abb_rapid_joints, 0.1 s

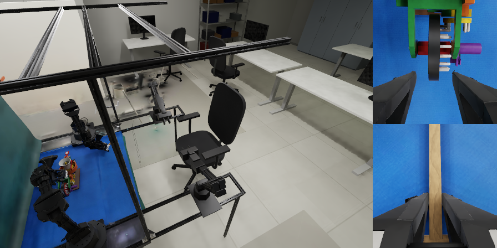R joints 15 18 42 43 61 -151, -177 -276 18, -50 -47 -72, -69 73 0, 11. L joints 19 -11 24 -6 56 24, 99 130 200, -1 -26 -96, -100 3 0, 34. Camera -346 1033 1182, -32 -70 -63, -91 42 0
T_ROB_R: MoveAbsJ [14.8,18.4,42.1,42.8,61.1,-151.1], vmax, fine, tool0;
T_ROB_R: g_MoveTo 11.3;
T_ROB_L: MoveAbsJ [19.4,-11.3,24.3,-6.2,56.2,23.5], vmax, fine, tool0;
T_ROB_L: g_MoveTo 34.1;

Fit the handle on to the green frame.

T_ROB_R: MoveAbsJ [14.4,15.9,41.8,41.4,64.8,-147.7], vmax, fine, tool0;
T_ROB_R: g_MoveTo 0.0;
T_ROB_L: g_MoveTo 35.0;
